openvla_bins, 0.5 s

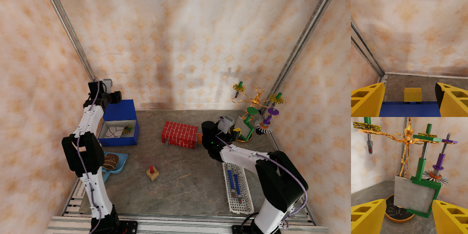R 289 49 766, 80 -41 44, 60 48 -64, 57. L -373 -132 895, -4 -35 94, 100 -4 3, 62. Camera 823, -1 -69 -72

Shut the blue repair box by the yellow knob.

116 140 117 125 120 118 158 128 128 128 128 128 127 172
